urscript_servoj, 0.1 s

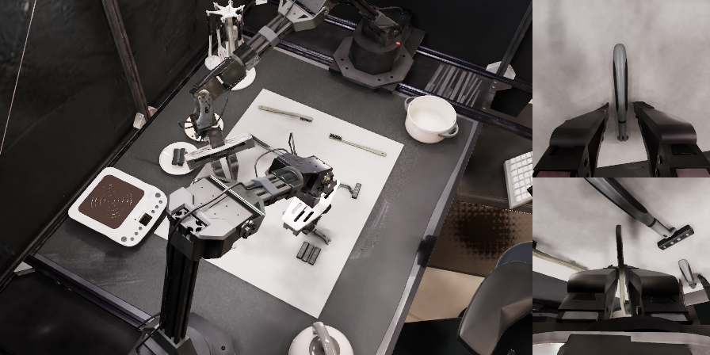R joints -23 44 -26 37 68 95, 108 97 54, -48 33 -81, -63 -77 6, 3. L joints -11 20 19 0 50 -93, -73 78 18, 0 -2 -100, -19 -98 1, 26. Camera -244 589 989, 27 -49 -83, -88 -48 0
servoj([-0.4076, 0.7727, -0.4453, 0.6391, 1.1843, 1.6526]) # right
rq_move(239) # right
servoj([-0.1957, 0.3466, 0.3233, 0.0035, 0.8716, -1.6222]) # left
rq_move(136) # left

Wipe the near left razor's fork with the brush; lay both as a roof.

rq_move(255) # right
servoj([-0.1962, 0.3497, 0.3219, 0.0050, 0.8707, -1.6245]) # left
rq_move(147) # left
